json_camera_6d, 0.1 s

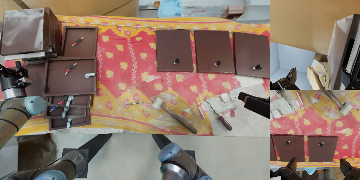R 348 15 311, 1 -33 94, -100 -1 0, 88. L -639 -159 533, -32 -94 9, 9 6 99, 88. Camera 730, 0 -19 -98
{"right": {"position": [0.348, 0.015, 0.311], "rotation": [-0.011, 0.945, 0.328, -1.000, -0.012, 0.002], "gripper": 0.088}, "left": {"position": [-0.639, -0.159, 0.533], "rotation": [0.942, -0.327, -0.070, 0.095, 0.061, 0.994], "gripper": 0.088}}

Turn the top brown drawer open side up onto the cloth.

{"right": {"position": [0.348, 0.015, 0.311], "rotation": [-0.011, 0.945, 0.328, -1.000, -0.012, 0.002], "gripper": 0.088}, "left": {"position": [-0.630, -0.154, 0.574], "rotation": [0.978, -0.203, 0.042, -0.005, 0.180, 0.984], "gripper": 0.088}}
